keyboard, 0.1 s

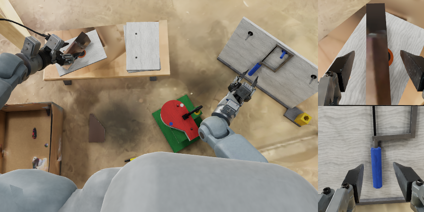R 363 1059 337, 59 26 76, 79 2 -62, 42. L -327 1018 428, 41 74 53, 80 0 -60, 62. Camera 1190, 0 98 20, 100 0 0

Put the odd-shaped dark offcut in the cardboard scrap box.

L> r13 s9 k1 q2 j1
